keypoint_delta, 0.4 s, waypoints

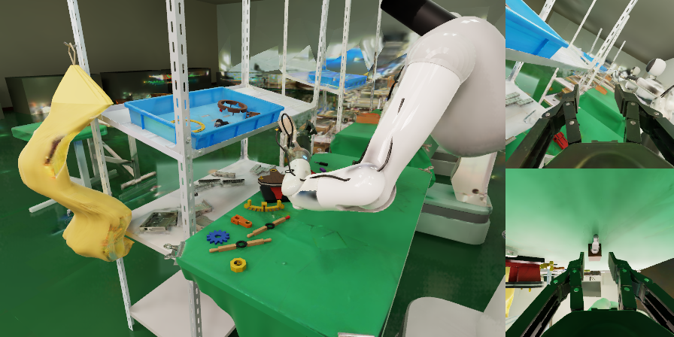R 424 500 1123, -52 65 -56, 74 0 -68, 34. L 186 254 1129, 16 -22 96, 81 -54 -25, 50. Camera 551, 0 35 94, 100 0 0

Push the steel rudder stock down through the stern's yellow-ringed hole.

R474533471502499496494499504 L500500500504498499496503501
